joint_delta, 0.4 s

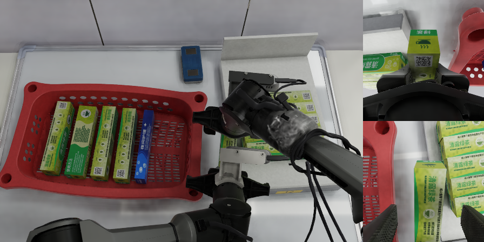R joints 43 98 -76 -17 63 54, 322 -115 176, 27 -5 -96, -14 -99 1, 65. L joints -73 118 -85 45 53 -93, 241 -104 112, 61 -11 -79, 14 99 -2, 27. Camera 7 0 868, 43 -1 -90, -3 -100 0

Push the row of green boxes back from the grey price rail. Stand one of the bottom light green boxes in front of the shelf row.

R493509521501467499501 L500500500500500500484
